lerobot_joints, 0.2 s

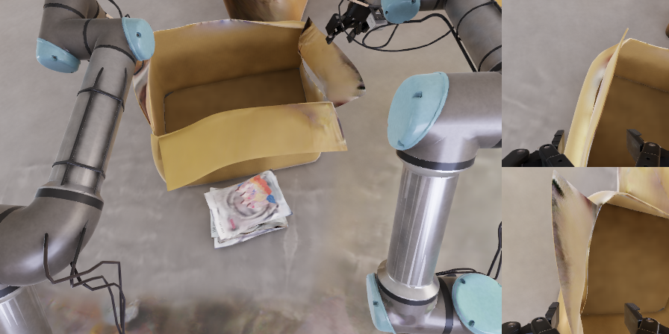R joints 71 -56 66 -107 -68 -20, 785 -402 405, 22 32 -92, -8 95 31, 73. L joints 68 -54 48 -103 -82 147, 828 237 526, 35 1 -94, 21 -97 7, 72. Camera 20 -1 1162, 49 -3 -87, -26 -96 -11
{"right_j1.pos": 71.5, "right_j2.pos": -55.7, "right_j3.pos": 66.4, "right_j4.pos": -107.2, "right_j5.pos": -68.3, "right_j6.pos": -20.2, "right_grip.pos": 83, "left_j1.pos": 68.3, "left_j2.pos": -53.5, "left_j3.pos": 47.8, "left_j4.pos": -103.2, "left_j5.pos": -81.7, "left_j6.pos": 146.8, "left_grip.pos": 82}

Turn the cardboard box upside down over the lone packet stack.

{"right_j1.pos": 70.5, "right_j2.pos": -52.0, "right_j3.pos": 60.5, "right_j4.pos": -103.8, "right_j5.pos": -66.7, "right_j6.pos": -22.1, "right_grip.pos": 83, "left_j1.pos": 68.3, "left_j2.pos": -51.3, "left_j3.pos": 44.8, "left_j4.pos": -102.5, "left_j5.pos": -81.7, "left_j6.pos": 150.9, "left_grip.pos": 82}
